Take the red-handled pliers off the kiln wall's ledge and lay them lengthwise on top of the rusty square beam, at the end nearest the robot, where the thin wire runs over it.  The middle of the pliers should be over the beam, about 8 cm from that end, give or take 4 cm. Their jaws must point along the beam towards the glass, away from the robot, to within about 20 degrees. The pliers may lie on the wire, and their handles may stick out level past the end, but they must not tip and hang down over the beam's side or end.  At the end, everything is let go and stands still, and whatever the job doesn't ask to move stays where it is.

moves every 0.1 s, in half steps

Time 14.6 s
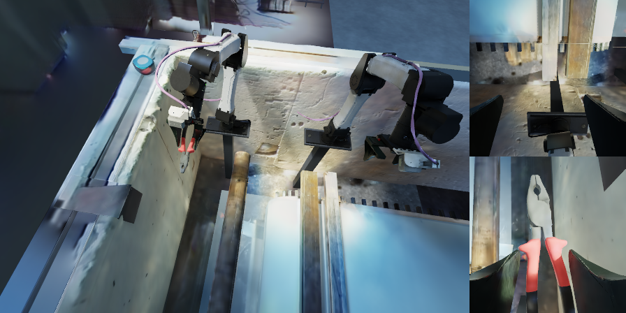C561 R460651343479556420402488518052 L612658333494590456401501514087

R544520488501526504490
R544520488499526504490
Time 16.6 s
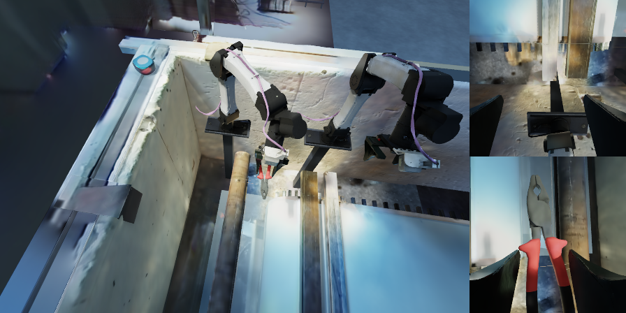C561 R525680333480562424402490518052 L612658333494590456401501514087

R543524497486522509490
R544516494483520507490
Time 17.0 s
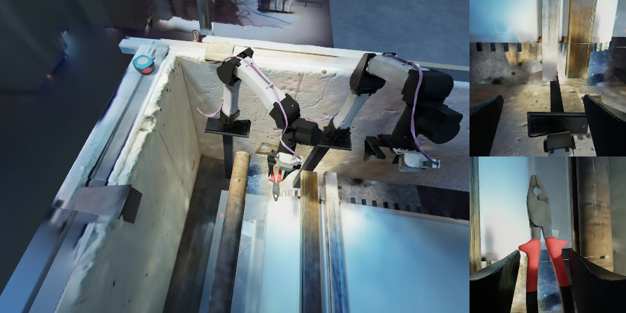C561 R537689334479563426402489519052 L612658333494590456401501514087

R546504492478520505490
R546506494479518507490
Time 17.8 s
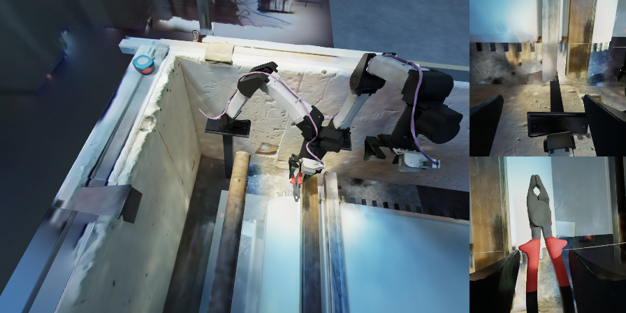C561 R560705338478564427403490521052 L612658333494590456401501514087

R544516494477514507490
R544518494475514508490
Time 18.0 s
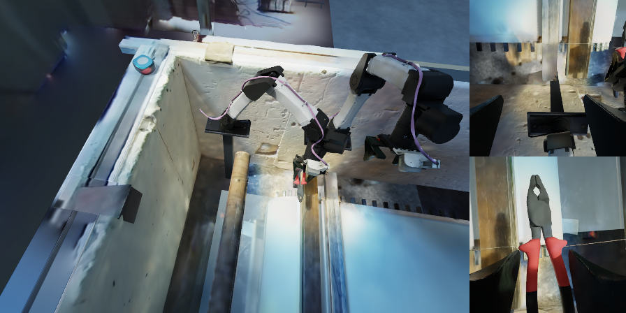C561 R565709340477565427403489521052 L612658333494590456401501514087

R544520494475512508490
R544520494475512506490
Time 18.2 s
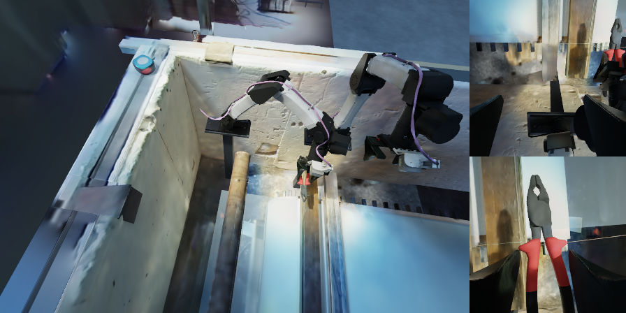C561 R571714341476565427403489522052 L612658333494590456401501514087

R542522493475512506490
R541524491475510506490
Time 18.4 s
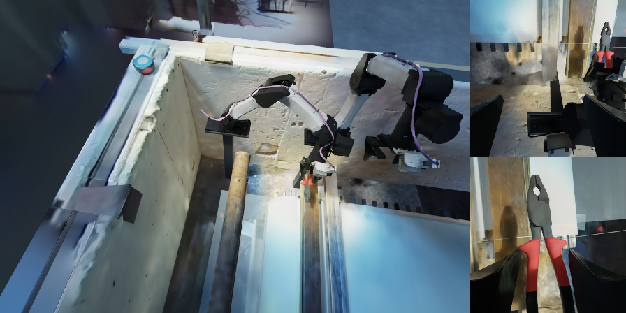C561 R575719342476565428403490523052 L612658333494590456401501514087

R537528492473510507490
R533532492473508509490
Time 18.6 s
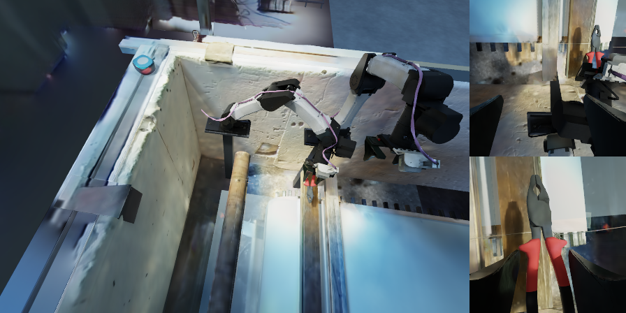C561 R580724343476565428403490523052 L612658333494590456401501514087

R529534491475508508490
R521530487475508508490
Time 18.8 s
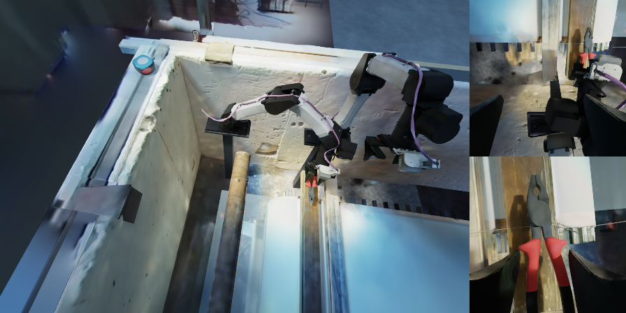C561 R584730344476565428403490524052 L612658333494590456401501514087

R507508483475508508490
R502502480473506509490
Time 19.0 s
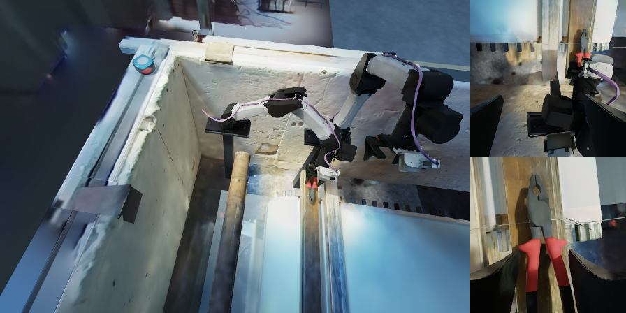C561 R585734345475565428404490525052 L612658333494590456401501514087

R502498479473504509490
R500498479474504510490
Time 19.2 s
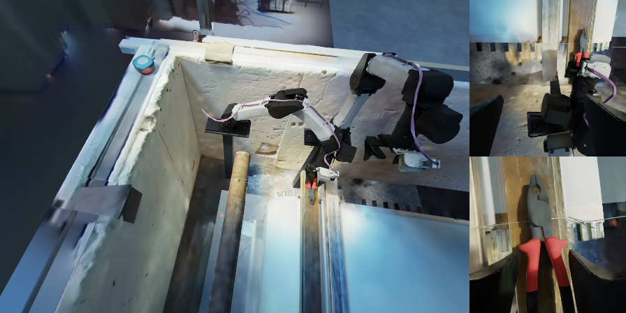C561 R585737345474565428404490525052 L612658333494590456401501514087

R498500480476504510490
R498494480475504508490
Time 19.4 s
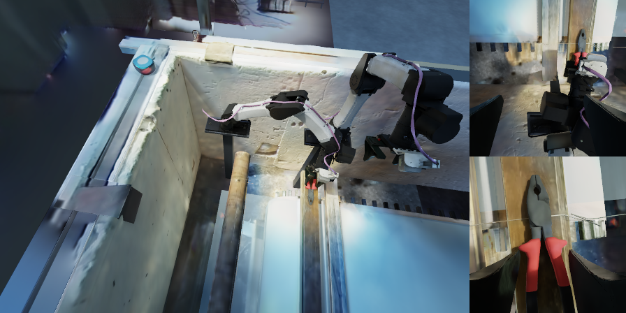C561 R586739345474565428404489525052 L612658333494590456401501514087

R497490478475504506490
R497488478475504506490
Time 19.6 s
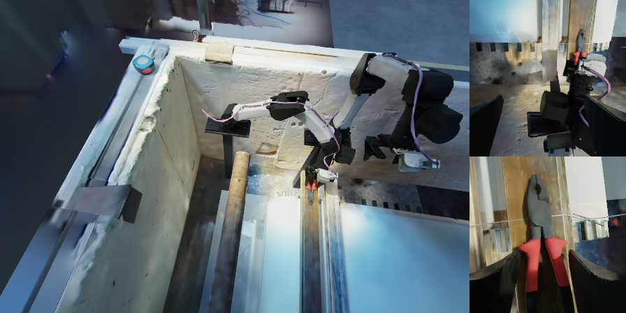C561 R586740345474564428404490526052 L612658333494590456401501514087

R494492481475502508490
R492498482476502510490
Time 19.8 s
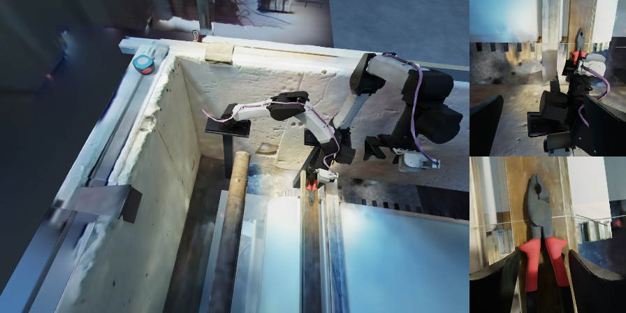C561 R587740345475563427404492526052 L612658333494590456401501514087

R489500485478502511490
R483500486481504514490
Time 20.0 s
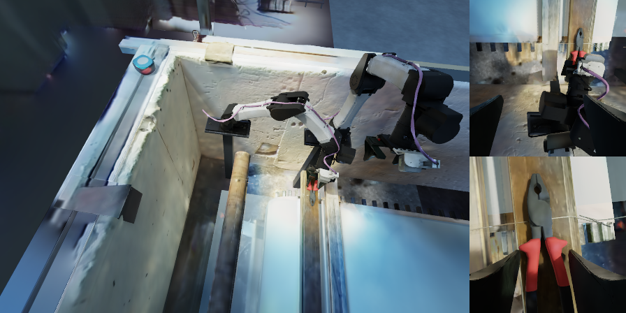C561 R588740344475562426404492526052 L612658333494590456401501514087

R483500486481504514490
R483500486483504512490
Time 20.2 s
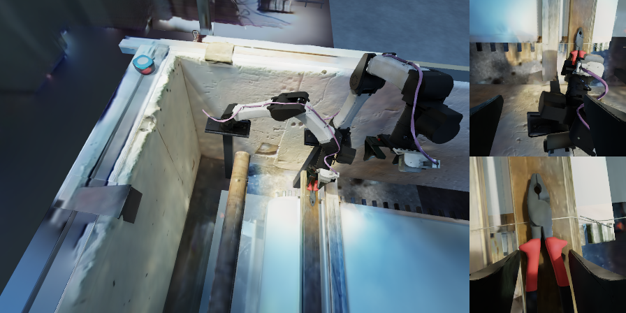C561 R588740344475562426404492526052 L612658333494590456401501514087

R482500489483504512490
R482500489485504511490
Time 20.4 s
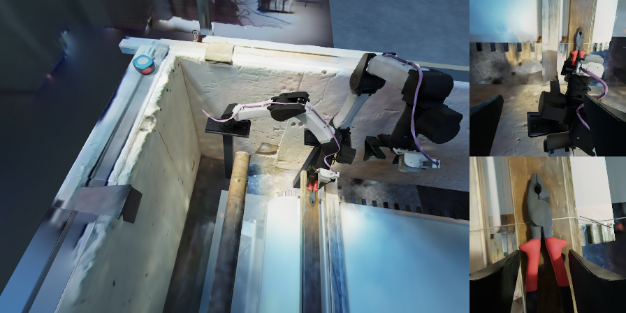C561 R588740344474561425404492526052 L612658333494590456401501514087

R482500489485502511490
R484500488488502510490
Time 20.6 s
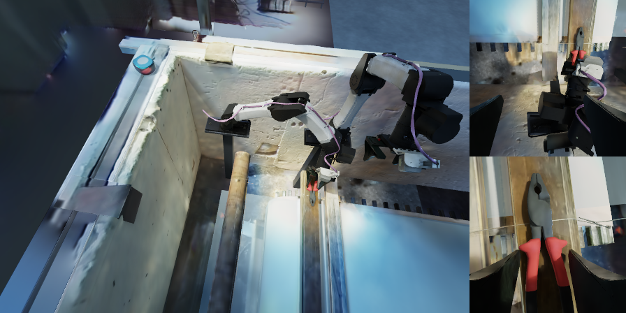C561 R587740344473558423404491527052 L612658333494590456401501514087

R484498490492502507490
R487498494495502506490
